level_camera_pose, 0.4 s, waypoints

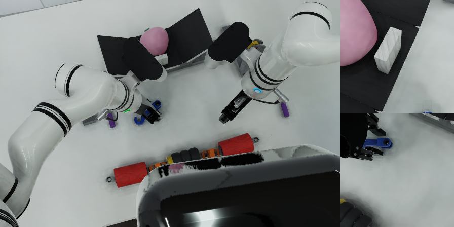R 127 843 339, -22 98 0, 64 14 75, 30. L -43 902 371, 29 92 25, 65 0 -76, 32. Camera 922, 0 93 37, 100 0 0
R532711335478598500564514575030 L489726343529592525565500424032

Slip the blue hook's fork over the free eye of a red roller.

L490726343529592525565500424000
